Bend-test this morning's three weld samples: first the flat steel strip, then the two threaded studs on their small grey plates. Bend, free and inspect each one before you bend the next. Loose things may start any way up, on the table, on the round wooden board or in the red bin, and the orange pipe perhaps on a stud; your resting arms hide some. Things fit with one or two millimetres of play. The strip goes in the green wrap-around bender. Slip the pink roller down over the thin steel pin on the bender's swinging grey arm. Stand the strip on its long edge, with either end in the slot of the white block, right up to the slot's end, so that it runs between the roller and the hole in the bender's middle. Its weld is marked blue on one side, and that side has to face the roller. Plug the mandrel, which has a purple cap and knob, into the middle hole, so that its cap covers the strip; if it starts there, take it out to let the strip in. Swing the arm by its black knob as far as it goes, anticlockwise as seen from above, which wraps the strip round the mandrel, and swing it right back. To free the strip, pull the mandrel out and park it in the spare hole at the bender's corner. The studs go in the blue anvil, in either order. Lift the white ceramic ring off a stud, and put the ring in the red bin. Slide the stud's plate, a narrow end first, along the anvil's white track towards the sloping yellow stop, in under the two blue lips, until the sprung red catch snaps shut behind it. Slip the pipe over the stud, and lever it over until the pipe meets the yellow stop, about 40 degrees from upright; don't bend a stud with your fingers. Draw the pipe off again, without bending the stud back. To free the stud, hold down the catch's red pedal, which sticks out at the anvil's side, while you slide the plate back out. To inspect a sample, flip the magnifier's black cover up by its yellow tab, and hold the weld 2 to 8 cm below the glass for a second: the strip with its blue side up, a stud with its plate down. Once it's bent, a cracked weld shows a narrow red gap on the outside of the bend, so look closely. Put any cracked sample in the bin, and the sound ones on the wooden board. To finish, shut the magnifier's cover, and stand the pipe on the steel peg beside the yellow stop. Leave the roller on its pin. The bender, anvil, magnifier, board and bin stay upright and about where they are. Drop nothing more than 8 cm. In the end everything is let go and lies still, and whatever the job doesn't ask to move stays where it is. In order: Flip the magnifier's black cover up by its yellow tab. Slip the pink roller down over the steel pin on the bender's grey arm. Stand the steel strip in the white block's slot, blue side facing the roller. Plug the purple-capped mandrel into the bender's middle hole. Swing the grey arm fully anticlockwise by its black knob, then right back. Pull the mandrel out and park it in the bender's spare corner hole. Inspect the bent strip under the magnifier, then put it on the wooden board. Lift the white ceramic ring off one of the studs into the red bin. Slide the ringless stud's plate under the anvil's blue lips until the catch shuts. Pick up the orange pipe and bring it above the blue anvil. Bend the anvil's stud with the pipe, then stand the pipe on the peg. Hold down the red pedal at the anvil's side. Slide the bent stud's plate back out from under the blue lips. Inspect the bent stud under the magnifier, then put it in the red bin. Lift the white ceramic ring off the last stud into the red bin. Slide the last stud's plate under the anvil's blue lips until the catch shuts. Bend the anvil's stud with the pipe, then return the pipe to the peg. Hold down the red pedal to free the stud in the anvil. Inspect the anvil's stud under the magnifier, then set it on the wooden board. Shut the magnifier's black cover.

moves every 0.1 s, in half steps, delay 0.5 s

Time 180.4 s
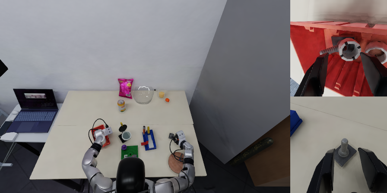C549 R561761383461549578589501545033e565726303 L420762381482591538541542419048e427715319

R491504501500498500466 L509478489
R490504503500498500466 L505492494
R488502504500498500481
R490502503498498501490
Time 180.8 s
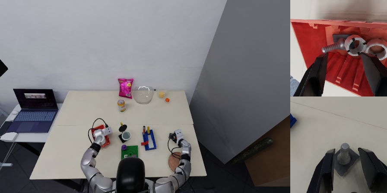C549 R560765387462551577590501544033e561727308 L421758380482591538541542419048e425714318

R491502501498498501490
R493502500498498501490
R497482500
R497460500
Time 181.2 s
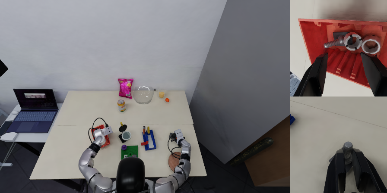C549 R560765387462551577590501544011e561727309 L422755378482591538541542419048e424712317

R482440489500490500490
R467426482504480502490
R468442484504480502490
R455454479502482503490
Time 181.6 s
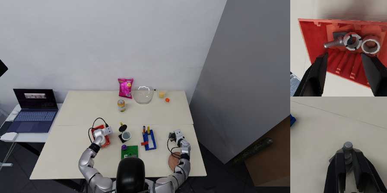C549 R559765387461552576589501545010e562726309 L422755378482591538541541419048e424712317

R446464470502484503490
R434462461504482502490
R455466476504488502490
R455470476504488502490
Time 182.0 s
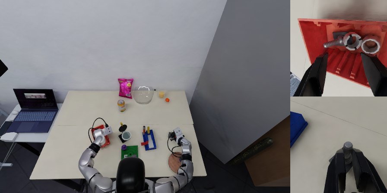C549 R556757384456553573586500551010e565724306 L422755378482591537541541419048e424712317

R449474471504488502490
R437476462504484502490
R457478475504490502490
R457484475503490500490
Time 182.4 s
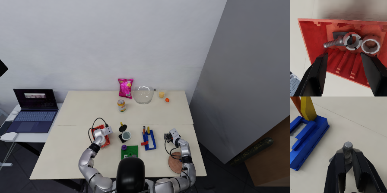C549 R545752378447553566578502562010e568724301 L422755378482591537541541419048e424712317

R450490469503488500490
R441492464503486500490
R457492475503490500490
R462500478501490502490
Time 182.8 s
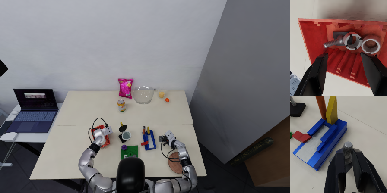C549 R536750372441552562573502568010e569724298 L422755378482591538541542419048e424712317

R467506479501490502490
R470510480501490502490
R477506485503492500490
R483504490503494500490
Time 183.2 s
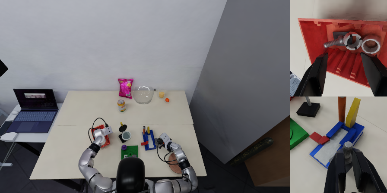C549 R527749367437552558568501573010e569724296 L422755378482591538541542419048e424712317

R487504492
R488502494503496500490
R488502494
R488502494503496500490
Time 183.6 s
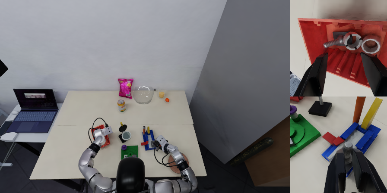C549 R520751362432552552562502578010e568726296 L422755378482591537541542419048e424712317

R488502494
R495500496
hold
R504498502
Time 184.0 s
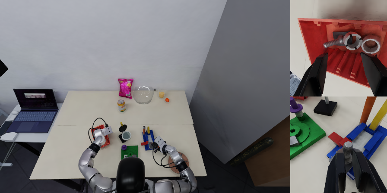C549 R518752361431552550560502580010e568726295 L422755378482591537541542419048e424712317

R502498503
R502498503
R504498502
R504498502
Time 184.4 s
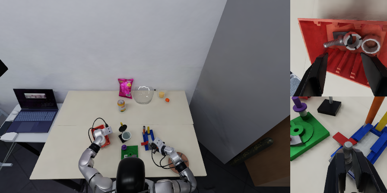C549 R516753360430552549558502581010e568727295 L422755378482591537541542419048e424712317

R502496503
hold
hold
hold
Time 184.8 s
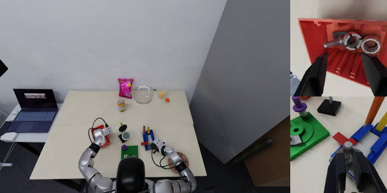C549 R516753360430551549558502581010e568727295 L422755378482591537541542419048e424712317

R504504499500496500490
R509508499
R510508500
R509514499500496497490
R508518497
R505520496
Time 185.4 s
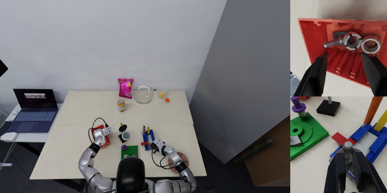C549 R516753360430551550559501581010e568727295 L422755378482591537541542419048e424712317

R502520496
R499520496
R498520497
R498514497
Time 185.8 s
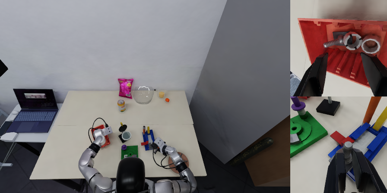C549 R517754360429550549557501582010e568727295 L422755378482591537541542419048e424712317

R499514496
R500500500500500500490
hold
hold
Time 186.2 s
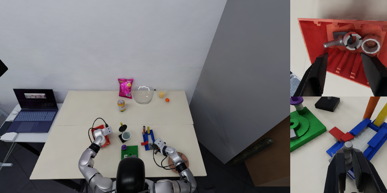C549 R518756361429550549557499582010e567728294 L422755378482591537541542419048e424712317

hold
R498502504497500500490
R497502510494500499490
R495502514494500499490
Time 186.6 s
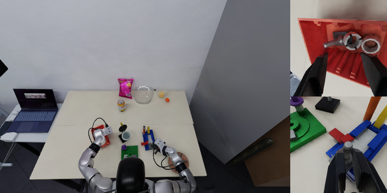C549 R518756361429549550556499583010e567728295 L422755378482591537541542419048e424712317

R495504514
R497504512
R498504511
R497502512
R495502514
R495502514
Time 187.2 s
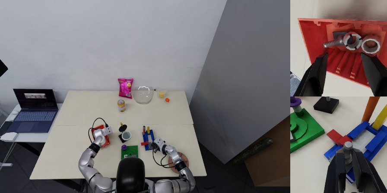C549 R517756363429551549557500582010e567728297 L422755378482591537541542419048e424712317

R496502515
R497502512
R497502512
R496502515
